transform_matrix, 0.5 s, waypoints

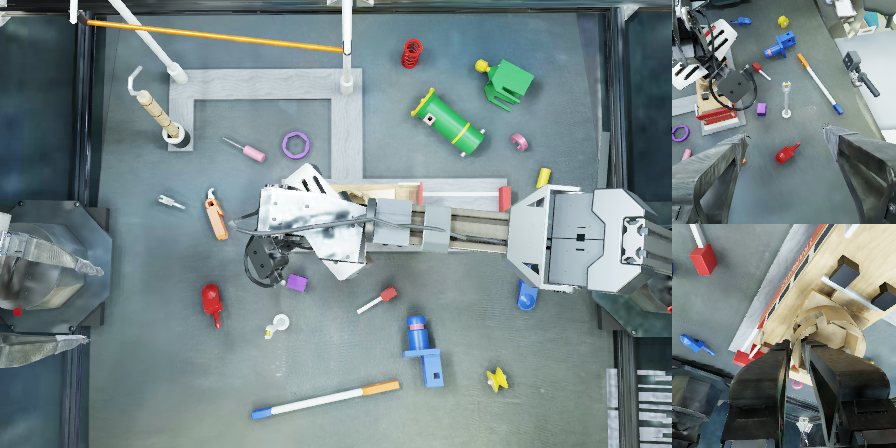R 63 -18 107, 1 -42 -91, 86 47 -21, 6. L -40 266 321, -17 -80 -58, -98 20 0, 58. Camera -3 4 857, 8 2 -100, 1 -100 -2
right matrix: -0.517 0.856 0.011 0.063 0.774 0.473 -0.421 -0.018 -0.365 -0.210 -0.907 0.107; gripper: 0.006
left matrix: -0.117 -0.979 -0.166 -0.040 -0.563 0.203 -0.801 0.266 0.818 0.000 -0.575 0.321; gripper: 0.058

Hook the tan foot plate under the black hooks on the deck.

right matrix: -0.518 0.855 0.007 0.064 0.813 0.496 -0.304 -0.014 -0.264 -0.152 -0.953 0.101; gripper: 0.000
left matrix: -0.118 -0.979 -0.166 -0.040 -0.564 0.204 -0.801 0.266 0.818 -0.001 -0.576 0.320
